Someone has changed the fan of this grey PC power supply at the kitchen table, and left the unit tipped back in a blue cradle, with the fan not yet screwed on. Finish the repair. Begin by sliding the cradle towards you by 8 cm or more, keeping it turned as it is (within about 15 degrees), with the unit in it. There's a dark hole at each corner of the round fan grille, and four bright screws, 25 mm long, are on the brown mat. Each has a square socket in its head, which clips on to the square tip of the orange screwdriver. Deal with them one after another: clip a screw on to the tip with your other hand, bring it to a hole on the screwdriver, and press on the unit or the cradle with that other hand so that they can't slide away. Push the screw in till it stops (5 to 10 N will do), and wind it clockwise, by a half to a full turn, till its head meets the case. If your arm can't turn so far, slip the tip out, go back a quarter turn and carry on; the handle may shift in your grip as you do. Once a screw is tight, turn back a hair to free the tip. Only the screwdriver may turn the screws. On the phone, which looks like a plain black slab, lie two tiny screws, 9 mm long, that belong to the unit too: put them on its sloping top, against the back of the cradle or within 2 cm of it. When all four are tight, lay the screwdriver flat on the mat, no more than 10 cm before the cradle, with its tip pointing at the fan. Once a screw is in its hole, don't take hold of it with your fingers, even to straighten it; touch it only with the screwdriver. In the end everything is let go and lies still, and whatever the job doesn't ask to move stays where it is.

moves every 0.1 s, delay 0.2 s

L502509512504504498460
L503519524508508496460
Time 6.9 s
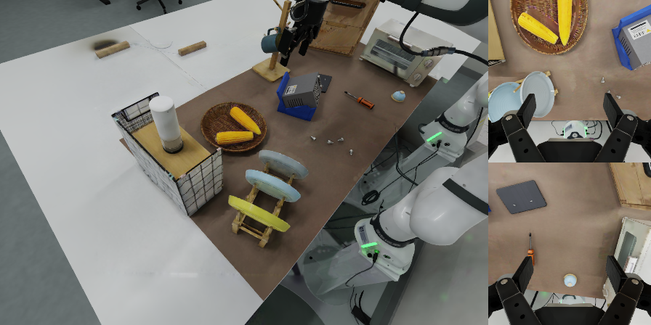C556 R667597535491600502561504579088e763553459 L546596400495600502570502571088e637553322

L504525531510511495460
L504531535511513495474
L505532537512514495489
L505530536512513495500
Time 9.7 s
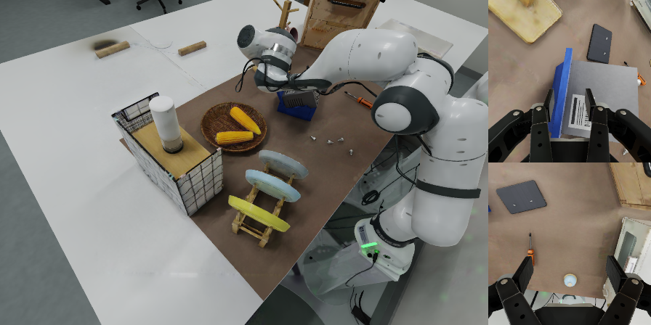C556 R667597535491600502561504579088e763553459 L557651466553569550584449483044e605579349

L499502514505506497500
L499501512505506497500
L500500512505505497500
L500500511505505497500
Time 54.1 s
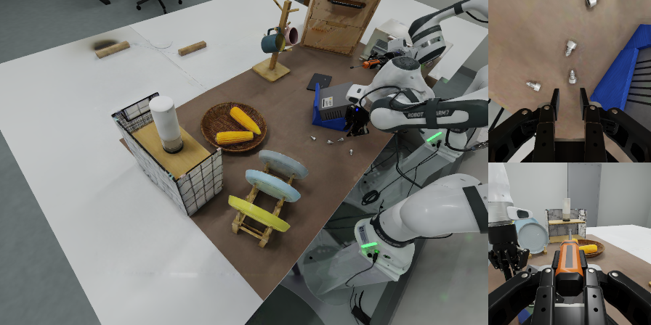C556 R644627460412490454454500589025e777549449 L625670401505599514476488596030e664553294

R501498500 L499505507
R501499500 L499503507
L499501507
L500500507
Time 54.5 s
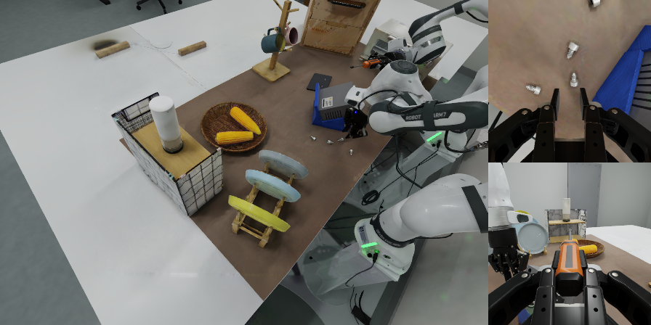C556 R644627460412489454454500589025e777549448 L625672401505599514476488596030e664553295

L500499507
L500499507
L499499506
L499500504
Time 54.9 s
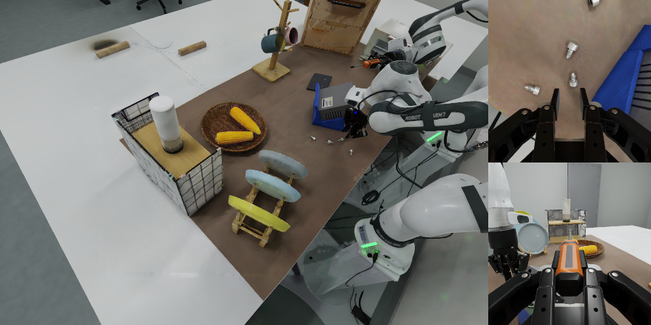C556 R644627460412489454454499589025e777549448 L625672402504599515476487596030e664553295

L499500503
L499499502
L500499502
L500499502
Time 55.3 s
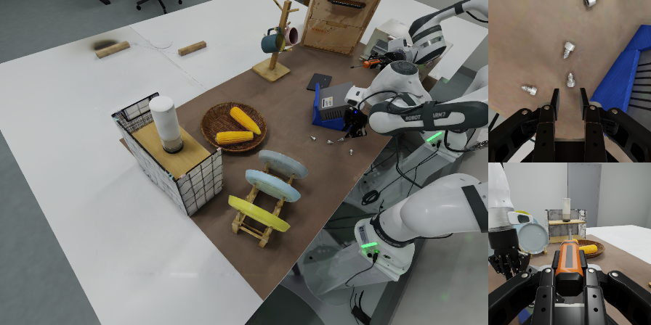C556 R644627460412489454454500589025e777549448 L625672402504599515476486596030e664553296

L500499502
L500499502
hold
hold
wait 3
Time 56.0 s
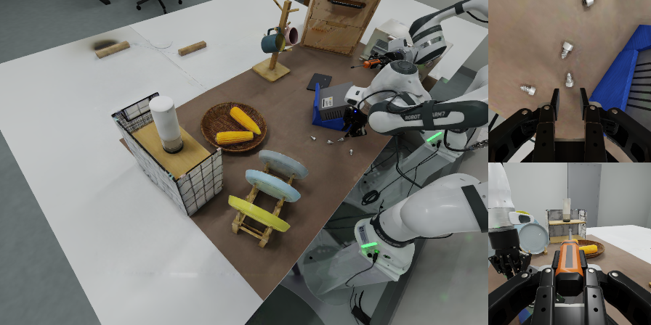C556 R644627460412489454454500589025e777549448 L625672403504599515476486596030e664552297

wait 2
R500500500487499493490 L501511501
R500500500474498486490 L502523502500499500500
R500500500464496481490 L502535504
R500499499459495479490 L502543503499498500500
R500499499464496483490 L501537501
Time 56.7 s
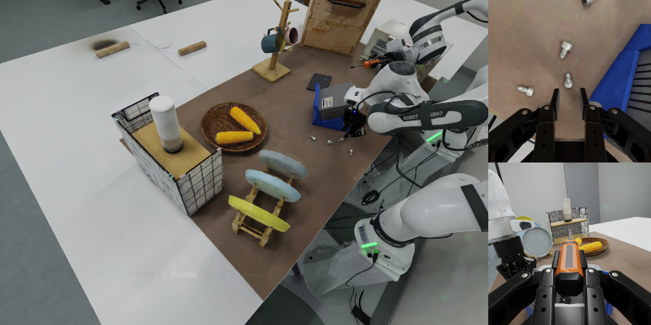C556 R644627461411490455454529584025e777549448 L625677405504599516476486596030e662552301

R500500499469497487490 L501527500
R500500499480498493490 L500517499
R500500498489499497490 L500510499
R500499497494499500490 L500507499
